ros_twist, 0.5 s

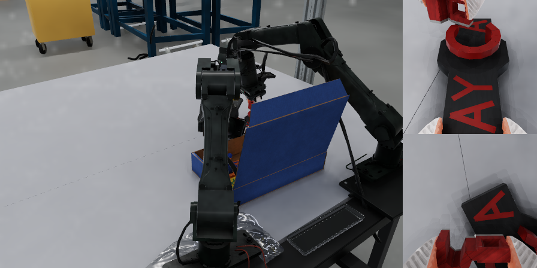R 464 -216 51, -3 -25 -97, -99 16 -1, 44. L 410 -118 17, 29 -86 -42, -95 -31 -1, 39. Camera -404 589 625, 71 -48 -51, -56 -83 0

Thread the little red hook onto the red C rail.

right_twist: {linear: {x: 0.000, y: 0.001, z: -0.004}, angular: {x: -0.01, y: 0.00, z: -0.01}}
right_gripper: {position: 0.033}
left_twist: {linear: {x: 0.000, y: 0.000, z: 0.000}, angular: {x: 0.00, y: 0.00, z: 0.00}}
left_gripper: {position: 0.029}
